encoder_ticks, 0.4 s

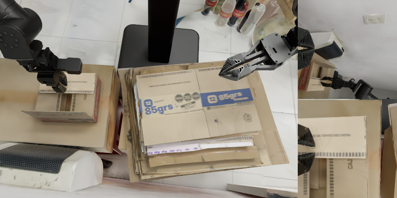R joints -100 -66 145 -114 -20 33 31, 304 -371 119, -2 -1 -100, 100 8 -2, 14. L joints 40 41 31 -136 38 16 -54, 327 183 406, 44 -87 -24, -89 -45 1, 0. Camera 605 10 944, -32 -3 -95, -10 99 0
907,1302,3702,747,1819,2427,2398,14,2501,2511,2395,506,2481,2231,1437,0

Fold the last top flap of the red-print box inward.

757,1272,3694,713,1832,2440,2540,14,2501,2511,2395,506,2481,2231,1437,0
